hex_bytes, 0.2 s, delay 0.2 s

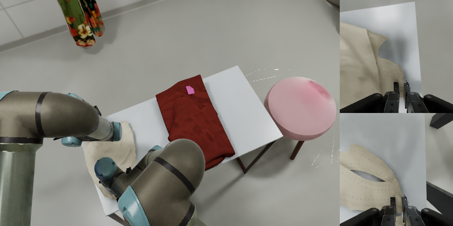R -211 1312 234, 3 99 -10, 33 -11 -94, 12. L -317 1310 558, 18 97 15, -24 -10 96, 10. Camera 1335, 0 91 42, 100 0 0

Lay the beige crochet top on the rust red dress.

8667015C78EC7FE7E1FFF7527286058F77FE7C6FEF
